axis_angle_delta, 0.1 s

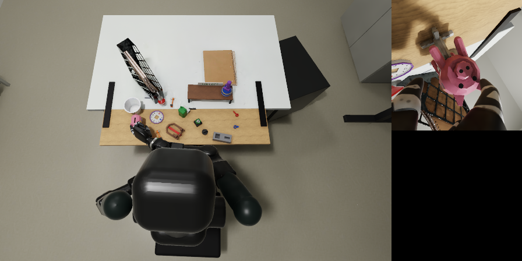R 399 289 88, 77 46 -44, -24 85 47, 68, tips 12 21 209, 17 105 203, -3 55 138, -25 64 135, -47 75 136. L 272 54 67, 22 -96 15, 86 26 44, 58, tips 5 36 183, 15 143 186, 25 88 133, 47 96 126, 69 107 120. Camera 31 -35 1120, 32 0 -95, 4 -100 1

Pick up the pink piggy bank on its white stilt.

right position: 0.5 0.6 -0.2; rotation: 0.83 0.53 -0.18 0.8; gripper: 7.5; thumb: 0.0 0.0 0.0; index: 0.0 -0.1 0.0
left position: 0.0 0.0 0.0; gripper: 6.4; thumb: 0.0 0.1 0.0; index: 0.0 0.0 0.0
